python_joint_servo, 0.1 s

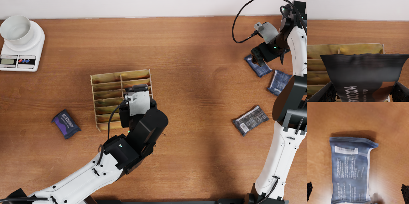R joints -14 143 130 -65 -6 -41, 523 -362 67, 23 4 -97, 46 -88 8, 87. L joints -46 73 38 0 -47 -26, 318 91 187, 92 10 -39, 10 -99 -2, 50. Camera 15 35 901, 37 1 -93, -1 -100 -2
right.servo_j([-0.246, 2.488, 2.277, -1.138, -0.096, -0.723])
right.gripper.move(0.087)
left.servo_j([-0.811, 1.278, 0.667, 0.000, -0.826, -0.452])
left.gripper.move(0.050)

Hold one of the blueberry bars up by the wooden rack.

right.servo_j([-0.259, 2.502, 2.213, -1.135, -0.098, -0.728])
right.gripper.move(0.078)
left.servo_j([-0.808, 1.306, 0.654, 0.017, -0.824, -0.451])
left.gripper.move(0.040)
